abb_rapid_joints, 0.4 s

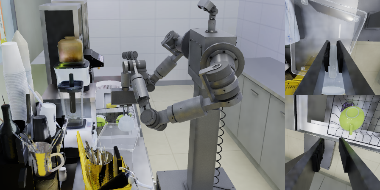R joints 126 -62 -87 -111 47 137 26, 374 -351 426, 7 29 -95, 19 -94 -27, 25. L joints 28 94 -40 -80 -48 124 11, 445 121 482, 1 -7 -100, -100 -2 0, 11. Camera 507 1716 1192, -9 -93 -34, -100 10 0
T_ROB_R: MoveAbsJ [126.0,-62.0,-87.1,-110.9,46.8,136.7,26.5], vmax, fine, tool0;
T_ROB_R: g_MoveTo 24.6;
T_ROB_L: MoveAbsJ [27.8,94.4,-40.5,-79.6,-47.8,124.1,10.5], vmax, fine, tool0;
T_ROB_L: g_MoveTo 10.6;

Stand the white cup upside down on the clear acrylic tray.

T_ROB_R: MoveAbsJ [124.5,-55.7,-98.6,-112.1,40.5,132.4,24.4], vmax, fine, tool0;
T_ROB_R: g_MoveTo 25.0;
T_ROB_L: MoveAbsJ [28.2,94.9,-32.7,-72.1,-45.8,126.5,12.5], vmax, fine, tool0;
T_ROB_L: g_MoveTo 0.0;
